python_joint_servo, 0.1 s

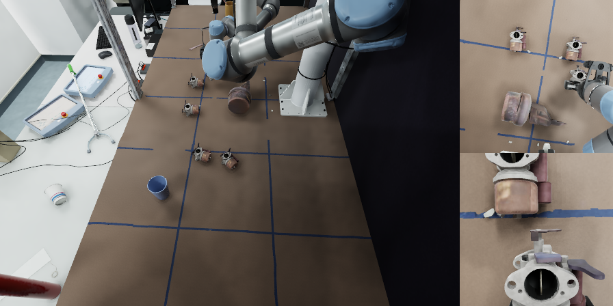R joints 37 -52 86 -84 114 62, 501 -152 57, 0 0 -100, -1 -100 0, 66. L joints -55 -170 -97 -33 -131 -54, 478 23 527, -9 -6 -99, 15 -99 4, 7. Camera 364 1093 1017, 3 -56 -83, -100 -4 -1
right.servo_j([0.646, -0.916, 1.506, -1.467, 1.988, 1.090])
right.gripper.move(0.066)
left.servo_j([-0.956, -2.966, -1.688, -0.575, -2.293, -0.937])
left.gripper.move(0.007)

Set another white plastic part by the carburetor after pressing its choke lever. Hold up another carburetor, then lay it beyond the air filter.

right.servo_j([0.623, -0.912, 1.424, -1.382, 1.973, 1.106])
right.gripper.move(0.026)
left.gripper.move(0.000)
